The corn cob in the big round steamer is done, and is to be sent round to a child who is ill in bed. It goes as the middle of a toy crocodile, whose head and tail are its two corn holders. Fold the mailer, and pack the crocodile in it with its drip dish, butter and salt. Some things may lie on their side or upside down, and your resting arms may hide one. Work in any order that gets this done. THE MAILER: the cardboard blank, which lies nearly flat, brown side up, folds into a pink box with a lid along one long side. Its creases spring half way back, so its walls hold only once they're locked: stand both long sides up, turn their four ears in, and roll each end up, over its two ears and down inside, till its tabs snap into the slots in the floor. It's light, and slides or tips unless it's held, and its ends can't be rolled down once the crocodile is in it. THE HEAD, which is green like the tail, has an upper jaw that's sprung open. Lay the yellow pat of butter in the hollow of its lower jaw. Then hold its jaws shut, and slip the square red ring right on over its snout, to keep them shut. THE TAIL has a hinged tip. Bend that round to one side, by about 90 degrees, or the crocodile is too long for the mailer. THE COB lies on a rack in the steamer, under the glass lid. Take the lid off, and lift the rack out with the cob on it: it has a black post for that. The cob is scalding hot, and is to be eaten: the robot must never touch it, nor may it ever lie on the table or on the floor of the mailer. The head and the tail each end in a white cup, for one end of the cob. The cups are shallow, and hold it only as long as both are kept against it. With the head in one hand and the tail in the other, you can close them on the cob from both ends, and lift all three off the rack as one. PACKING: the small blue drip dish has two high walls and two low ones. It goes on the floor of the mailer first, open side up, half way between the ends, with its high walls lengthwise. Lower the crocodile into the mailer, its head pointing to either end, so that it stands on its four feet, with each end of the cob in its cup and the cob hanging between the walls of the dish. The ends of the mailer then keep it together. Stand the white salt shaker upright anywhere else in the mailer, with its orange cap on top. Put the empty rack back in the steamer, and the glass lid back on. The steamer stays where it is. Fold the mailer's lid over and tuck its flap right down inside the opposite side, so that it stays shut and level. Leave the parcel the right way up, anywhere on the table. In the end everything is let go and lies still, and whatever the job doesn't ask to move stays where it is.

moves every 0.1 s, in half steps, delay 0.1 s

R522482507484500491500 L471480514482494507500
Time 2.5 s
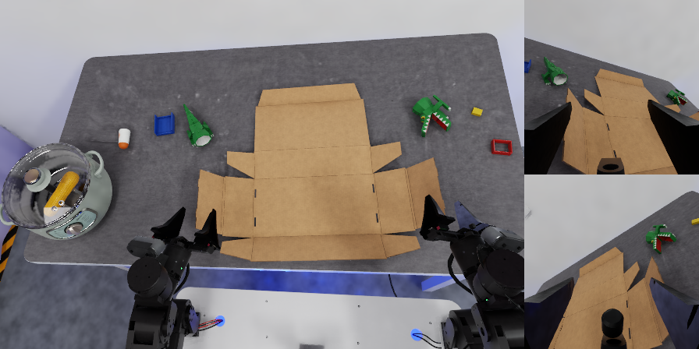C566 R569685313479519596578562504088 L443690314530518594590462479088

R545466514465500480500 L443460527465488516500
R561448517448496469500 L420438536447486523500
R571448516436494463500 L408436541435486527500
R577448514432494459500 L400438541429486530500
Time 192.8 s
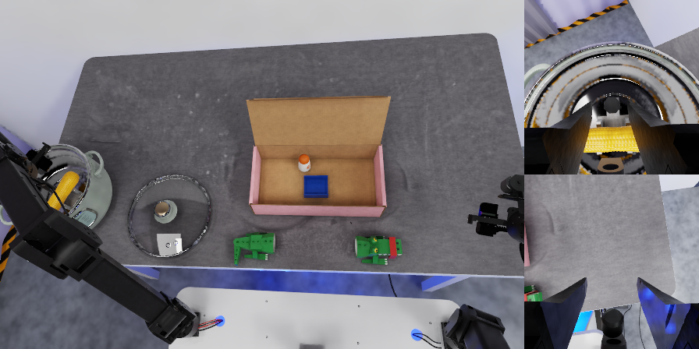C566 R599697305506591540597504478058 L324704345454587518545506589040

L496524508
L496508508
L496502508506500502500
L496506508
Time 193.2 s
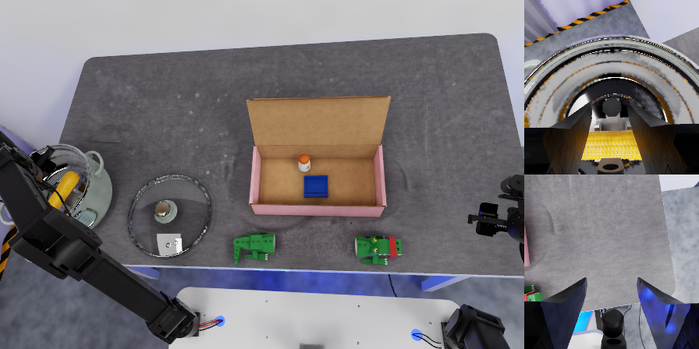C566 R599697305506591540597504478058 L324709345454587518545505589040

L496508508
L496510508
L498510506
L498510506
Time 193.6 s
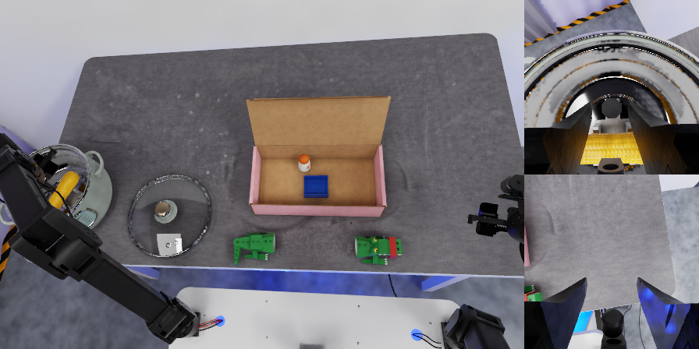C566 R599697305506591540597504478058 L324711345454587518545505589040

L496502508
L496496508
L496494508
L498494508
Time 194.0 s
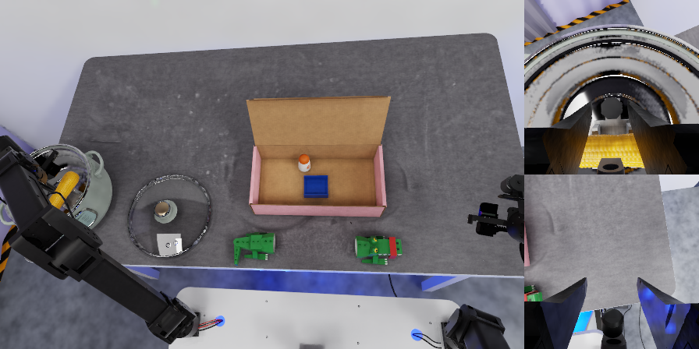C566 R599697305506591540597504478058 L324713345454587518545505589040

L498496506
L498496506
L498494506
L498494508
L498494508
L498494506
L498494506
L498494508
L496494508
L498494508504500502460
L498492508504500502460
L496494506504500502474
L498494506504500500480
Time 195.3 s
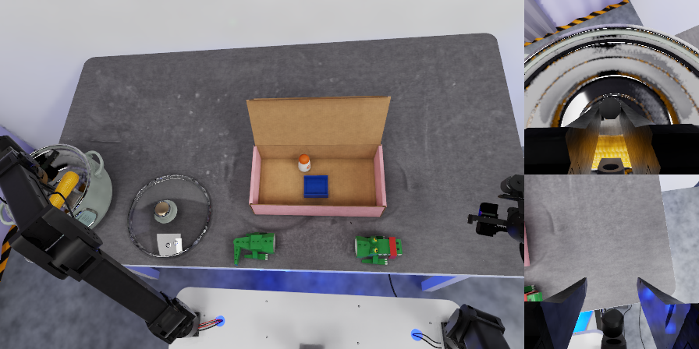C566 R599697305506591540597504478058 L324713345454587518545505589020

L498492506504500500480
L498494506504500500480
L498494506
L498494506
L498494506
L498494506
L498494506
L496494504
L496496502
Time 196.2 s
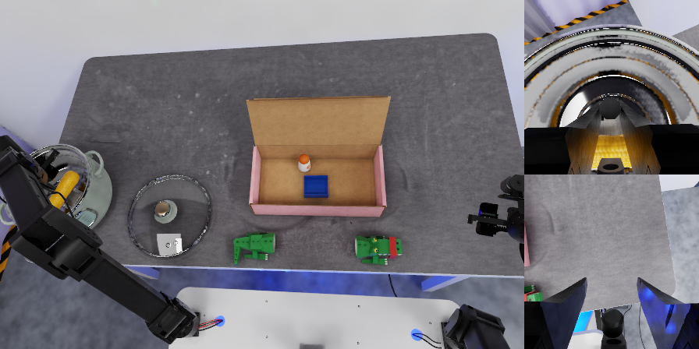C566 R599697305506591540597504478058 L324713346454587519545504589020

L496496502
L496496502
L498496502
L496498502
L496498502
L496496502
L498496502
L496496502
L496496502
L498468502
L496440502
L496408502
L500398498
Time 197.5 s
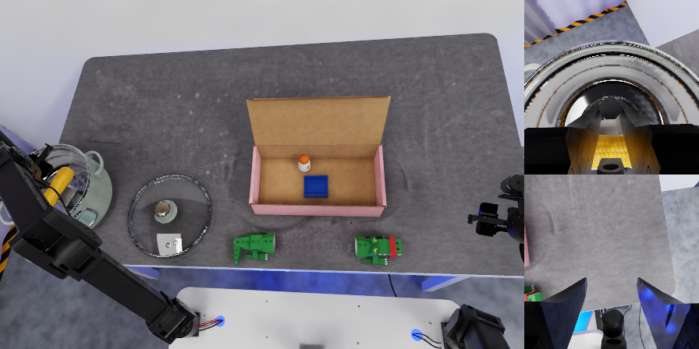C566 R599697305506591540597504478058 L324705347454586520545504589020

L522406491498504498490
L539416488498508498490
L573442486498516498490
L599456485500522500490
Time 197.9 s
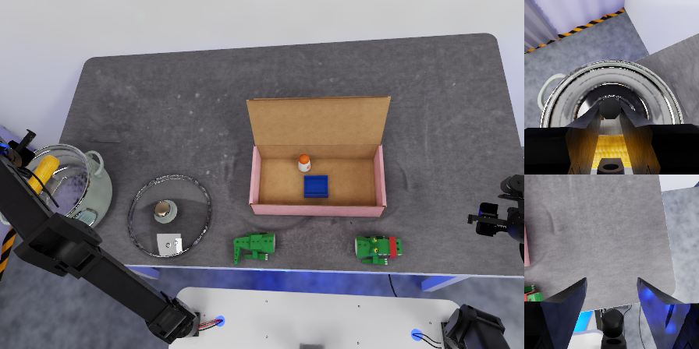C566 R599697305506591540597504478058 L328687345454587521547504588020

L609464486500524500490
L604470491502522502490
L603476487502520502490
L603478487502520502490
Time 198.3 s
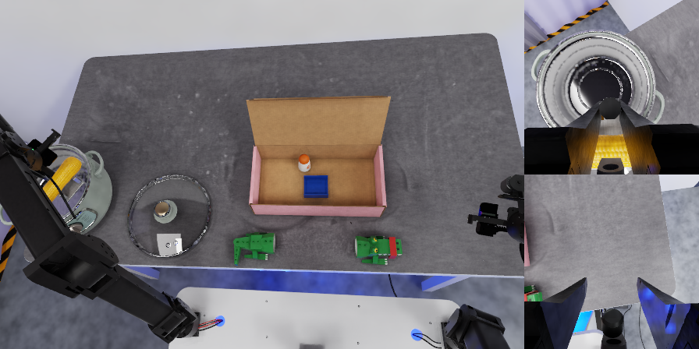C566 R599697305506591540597504478058 L352681341459587527560504580020

L605480487502520502490
L605482485502520502490
L605486483502518502490
L605488481502516502490
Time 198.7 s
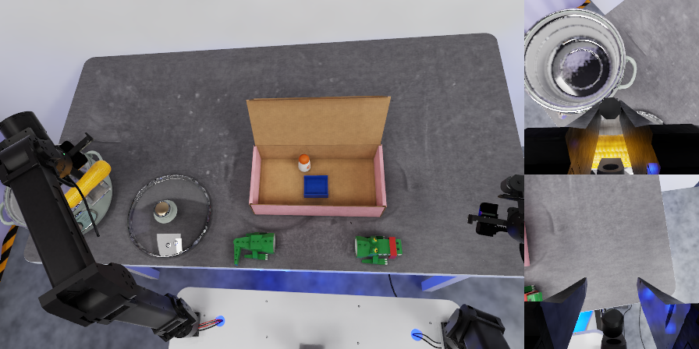C566 R599697305506591540597504478058 L371677339462587533570504571020

L605490481502516502490
L605492481500516502490
L605494479500516502490
L605496479500516502490
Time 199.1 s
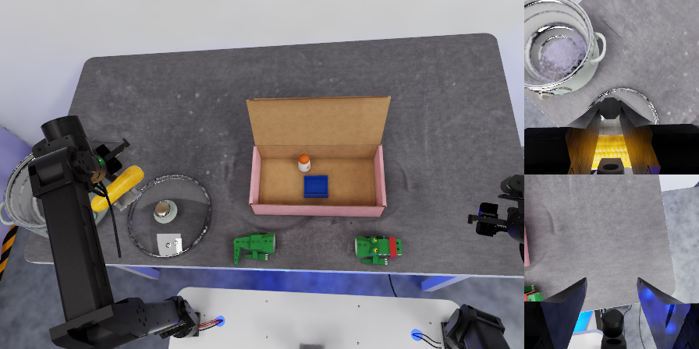C566 R599697305506591540597504478058 L393676335467586538579504561020

L603498477502514502490
L601498477502514500490
L601498477502514500490
L601498479500512502490
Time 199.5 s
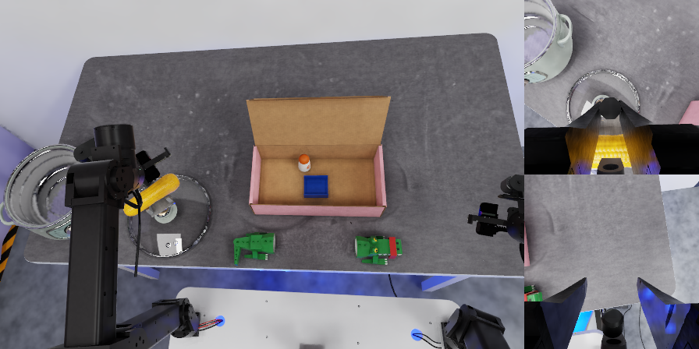C566 R599697305506591540597504478058 L417675331473586543587503549020

L601500479500512502490
L599500477502512502490
L599502479504512502490
L597508481504512502490
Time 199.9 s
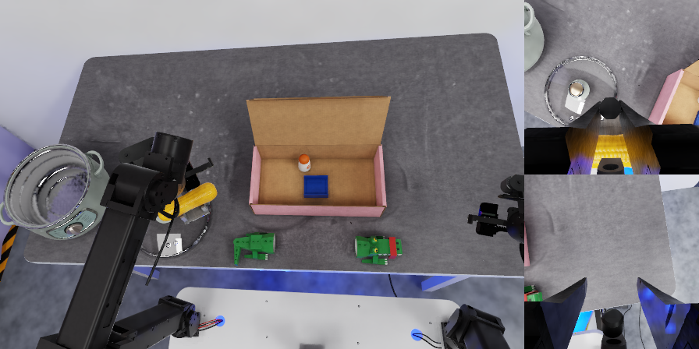C566 R599697305506591540597504478058 L436676327477587544592504539020

L595516481504512502490
L595522483504514502490
L593532483504514502490
L591538485504514500490
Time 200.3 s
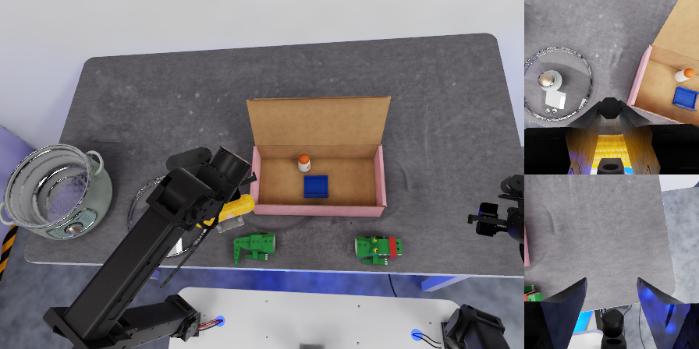C566 R599697305506591540597504478058 L457681323483587547596505527020

L589544487504514500490
L588548489506514500490
L588550489506514502490
L588550489506514500490
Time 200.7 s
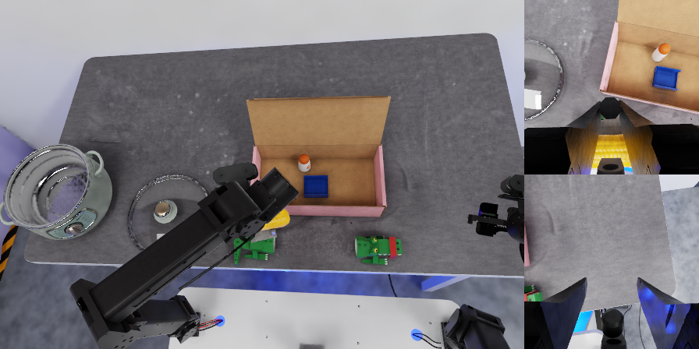C566 R599697305506591540597504478058 L478692319489587548599505514020

L588552489506514500490
L588552489506516500490
L586554492506516500490
L586556492506516500490
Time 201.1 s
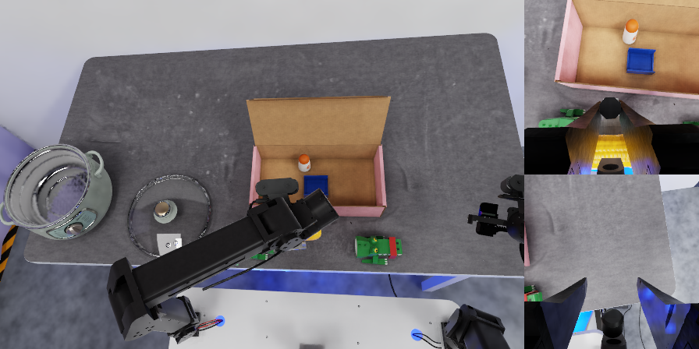C566 R599697305506591540597504478058 L494702316494587549600505503020

L566560495506514500490
L548562498506512500490
L522560503504506500490
L508558504
